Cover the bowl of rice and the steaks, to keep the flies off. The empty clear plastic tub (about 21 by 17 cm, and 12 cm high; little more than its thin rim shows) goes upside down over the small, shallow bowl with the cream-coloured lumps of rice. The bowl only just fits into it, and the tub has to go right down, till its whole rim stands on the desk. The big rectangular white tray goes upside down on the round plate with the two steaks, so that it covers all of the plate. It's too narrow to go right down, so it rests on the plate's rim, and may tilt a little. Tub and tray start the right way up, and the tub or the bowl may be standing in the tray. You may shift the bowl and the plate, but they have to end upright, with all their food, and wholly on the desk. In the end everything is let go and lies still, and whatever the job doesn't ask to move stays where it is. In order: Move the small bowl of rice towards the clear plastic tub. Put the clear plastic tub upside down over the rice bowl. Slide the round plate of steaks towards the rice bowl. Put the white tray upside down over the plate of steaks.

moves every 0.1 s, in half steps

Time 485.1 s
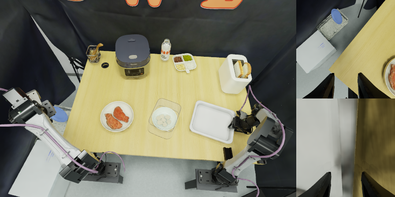C560 R625748340476597506591525467039 L380676333470586541582501558029

R502510508
R502506508
R501504506
R500504504
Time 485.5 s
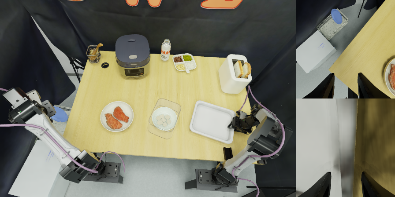C560 R625748341476597507591525467039 L380676334470586541582501558029

R500504504
R500504504
R500504504
R500504504
R502504503
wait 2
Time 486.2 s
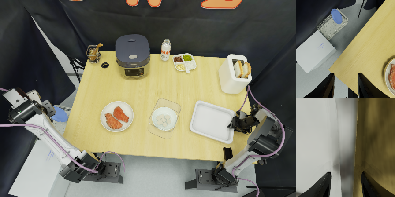C560 R625749341476597507591525467039 L380676334470586541582501558029

hold
hold
R500500500501500502460
R500500500501500502460
R500500500500500500483
